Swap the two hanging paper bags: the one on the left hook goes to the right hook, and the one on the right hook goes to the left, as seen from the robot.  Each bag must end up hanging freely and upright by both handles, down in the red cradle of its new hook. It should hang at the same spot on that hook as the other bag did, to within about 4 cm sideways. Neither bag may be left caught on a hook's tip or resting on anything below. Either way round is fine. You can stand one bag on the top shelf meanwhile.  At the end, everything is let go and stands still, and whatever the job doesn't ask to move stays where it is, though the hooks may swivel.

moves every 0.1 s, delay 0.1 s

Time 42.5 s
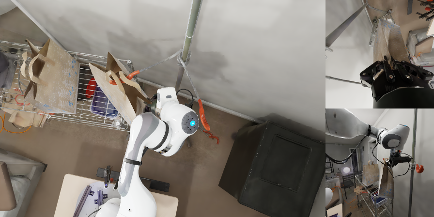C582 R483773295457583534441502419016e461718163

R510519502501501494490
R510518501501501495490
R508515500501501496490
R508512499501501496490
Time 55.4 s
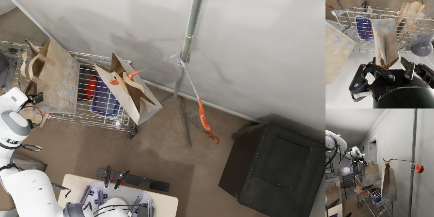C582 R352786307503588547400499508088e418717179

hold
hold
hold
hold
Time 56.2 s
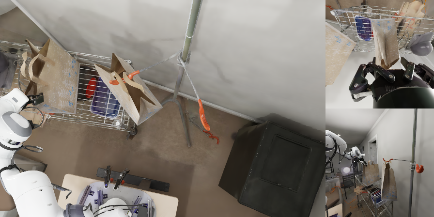C582 R352786307503588548400498509088e419717178

R500500501500500500460
R500500501500500500460
R500500501500500500460
R500500500500500500460
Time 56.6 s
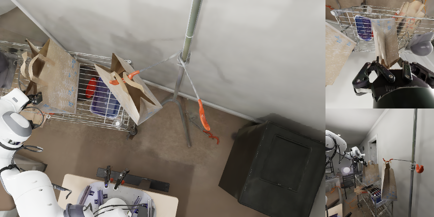C582 R353786307503588548400498509062e419717178

R499500500500500500460
R499500500500500500460
R499500500500500500460
hold
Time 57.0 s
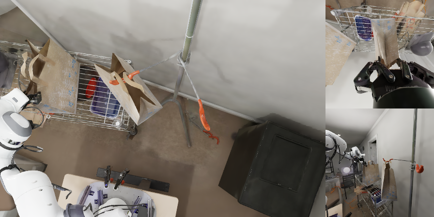C582 R352786307503588548400498509057e419717178

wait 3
R500490500
R500480500
R500470500
R501464499
R501473497
R501483497
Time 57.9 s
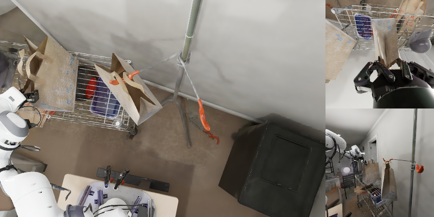C582 R352779308503587549401498510057e419717177

R500493496497499499490
R500498497497499499490
R500499497497498499490
R499499497497498499490
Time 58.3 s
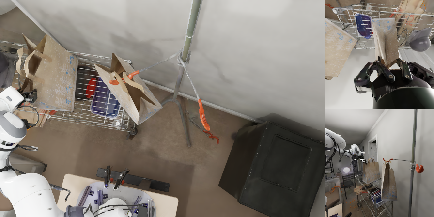C582 R353776307503587550401498510057e419717177

R499499498497498500490
R498499499
hold
hold
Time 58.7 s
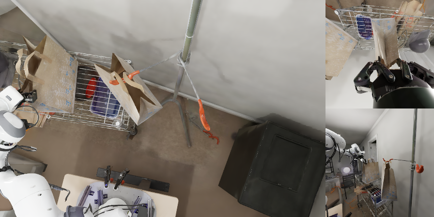C582 R353776307503588548400498509057e419717177

R500501501
R500502502
R500502502
R500501502
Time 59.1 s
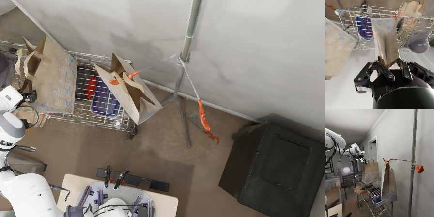C582 R352776306503588547400498509057e419717177

hold
hold
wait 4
R503499486500508499490
R507497472500516499490
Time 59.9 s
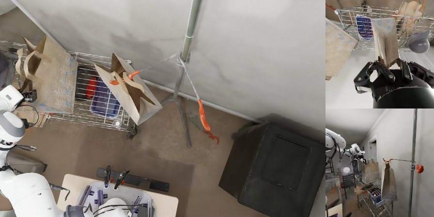C582 R352776307503588547400498509057e419717177

R510495460501524499490
R513491452502527498490
R517489448502528498490
R520490447503529497490
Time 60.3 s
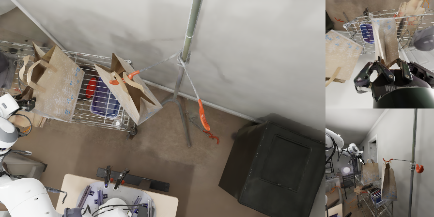C582 R353776298512589543404499529057e419716175

R523492448503529497490
R524494450503530497490
R525495450503530497490
R527495451503529497490
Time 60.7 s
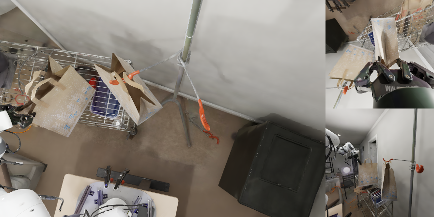C582 R357773283526589537416502554057e420715169

R529494452504529497490
R530494452504529497490
R533495452504529497490
R534496452503528498490
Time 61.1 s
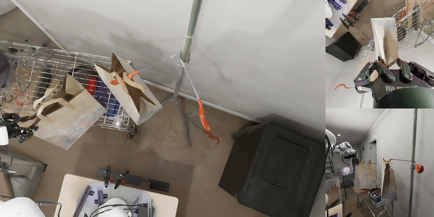C582 R363772270537589528434504575057e422714166

R527498463503521499490
R529499464503521499490
R532500463503522499490
R530501466503520500490
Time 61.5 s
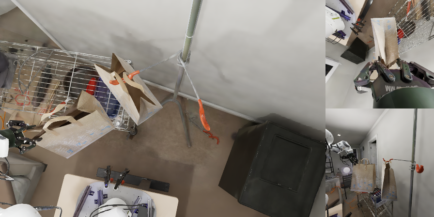C582 R369771260544588519452505587057e424714162

R535501466503519500490
R541501466503519500490
R544502466503519500490
R548503468503519500490
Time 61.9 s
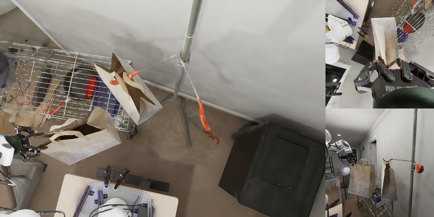C582 R377771251548587511467506594057e427713158

R551503470503518500490
R554504471503517500490
R543504477503513500490
R544505480503511500490
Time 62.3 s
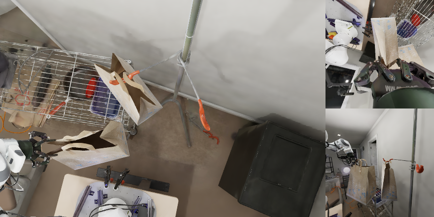C582 R390771245550587504482506598057e432713151

R547506481503511500490
R553506481503511500490
R545506484503509500490
R546505485503508500490
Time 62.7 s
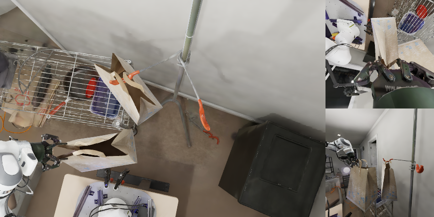C582 R401771241550587500490506599057e436714145

R549506487503506500490
R554506488503505500490
R547505491503504500490
R548505492503502500490
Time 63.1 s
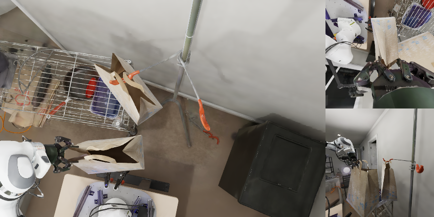C582 R412772238550587497497506600057e439715139

R550506494503500499490
R555507495503499499490
R546507496504499500490
R546508496504499500490
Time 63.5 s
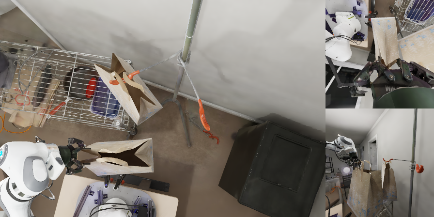C582 R425772237550586495499506600057e442716134

R548508495504498500490
R553508495503497500490
R545508496503497500490
R545508495503497500490
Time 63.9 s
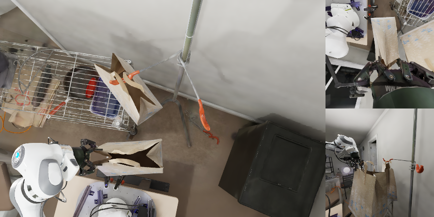C582 R437773235551586495499506600057e445719128

R547508495504496500490
R552508495503495500490
R543508496503496500490
R544508495503495501490
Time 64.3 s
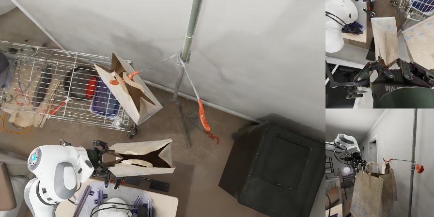C582 R449773234551586496498506600057e447721123

R545508495503494500490
R550509495503494500490
R541509495503494500490
R541509495503494500490
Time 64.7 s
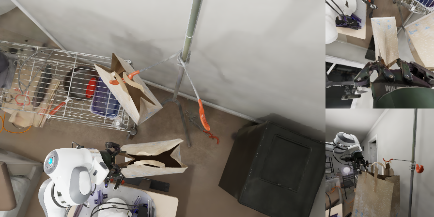C582 R462773233551586498495506600057e449724118

R543509496503493500490
R549509496503492500490
R540509497503493500490
R540509497503492500490
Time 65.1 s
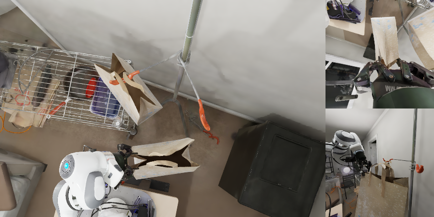C582 R474773232551586500490506599057e450727113

R541508498503491500490
R546508498503490500490
R538508499503492500490
R538508499503491500490
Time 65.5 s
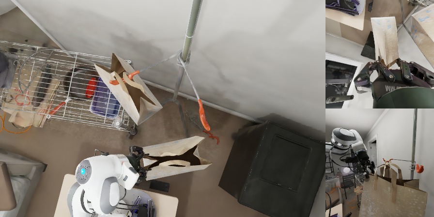C582 R487773231551586503485505599057e451729110

R540507501503489500490
R545507502502488500490
R536508502502490500490
R537506503502489500490
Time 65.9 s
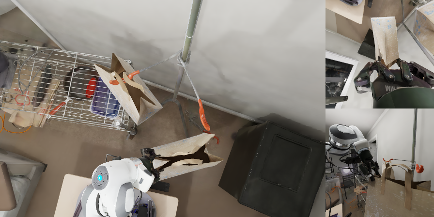C582 R499773230550586507477505597057e452732107

R539503506503487500490
R543502508503486500490
R537502507502488500490
R532502508502489500490
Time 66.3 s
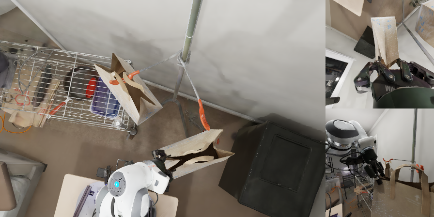C582 R510773230549586513468504595057e454733105

R527502509502490499490
R524503510502490499490
R521504510502491499490
R518504510502492500490
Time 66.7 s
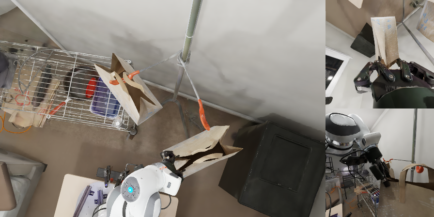C582 R519771230548586516461504592057e455734105

R514505511502493500490
R512505511502493500490
R511505512501494500490
R510505512501494500490
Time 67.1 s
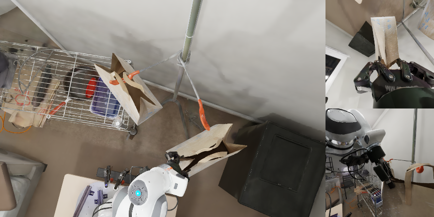C582 R523771230547586519458504590057e456735105

R510505513501494500490
R509506513502495499490
R506507512502495499490
R504508511501496499490
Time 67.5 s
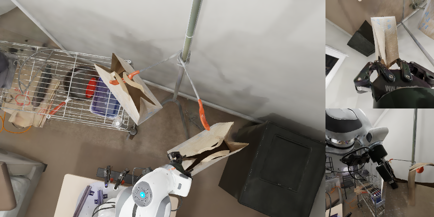C582 R526770230547586520455503589057e457735105

R502508511501496500490
R502507511501497500490
R501507511501497500490
R501507509
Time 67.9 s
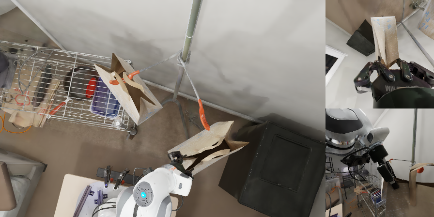C582 R526771231546586521454503589057e458735105

R500505506
R500503503
hold
hold
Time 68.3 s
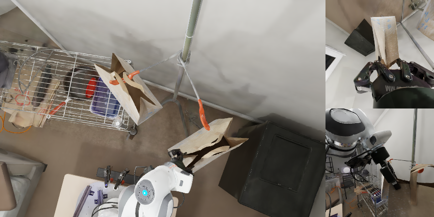C582 R527772233546586522452503588057e460735106

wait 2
R495499512498500499490
R491497525495500498490
R488496536493501497490
R487494543491502496490
R488495543492503497490
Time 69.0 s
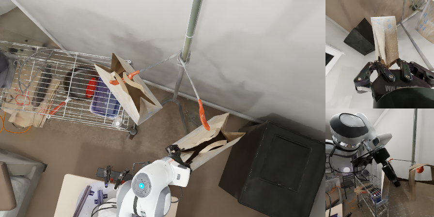C582 R524772239547586521450507586057e461732111

R489497541493504498490
R491500537496504500490
R493503534499504501490
R494507530502504502490
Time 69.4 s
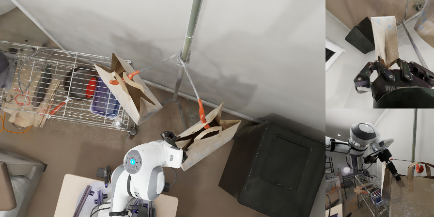C582 R520772251550585516450514585057e460725123

R495510527504504503490
R495514523506504503490
R495515520506504504490
R495512513504503504490
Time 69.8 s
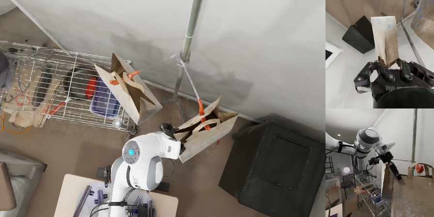C582 R519775259550585518451511586057e459722130

R495514509504503504490
R494514507503502503490
R494515505503502503490
R495512503502502503490
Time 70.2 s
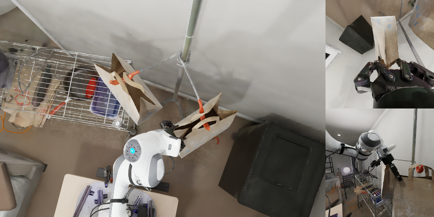C582 R519778262549585521451507587057e459721132

R496511503502503503490
R496511502503503502490
R496512503503503502490
R496513502502502502490
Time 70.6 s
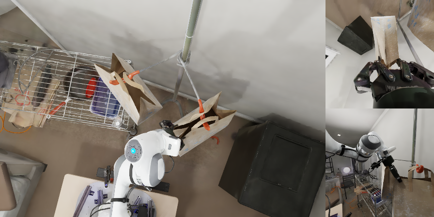C582 R518781263548585522451505587057e459721132

R498511501502502501490
R499507500502502501490
R500504500501503501490
R499503499
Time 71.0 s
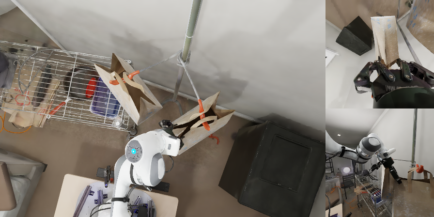C582 R518783263547585523451504587057e459721132

R499503499
R499503499
R499503499
R499503499
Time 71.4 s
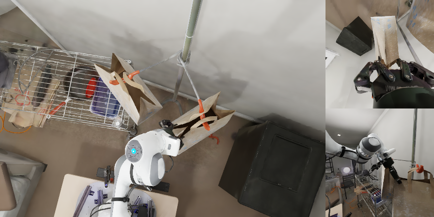C582 R518784263547585523452503587057e459721132

R499502499
R499502499
R499502499
hold
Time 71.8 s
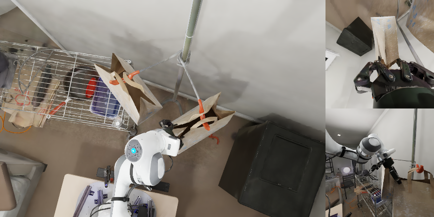C582 R518784263547585522453503588057e459721132

hold
hold
hold
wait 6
R500499500500499500531
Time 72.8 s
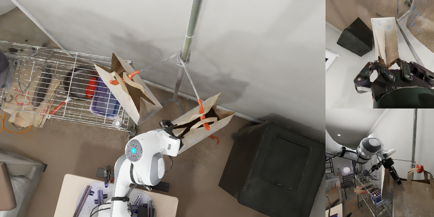C582 R518784263547585522453503588057e459721132

R500499500500499500531
R500499500500499500531
R501498500500499499523
R501497500500499499515
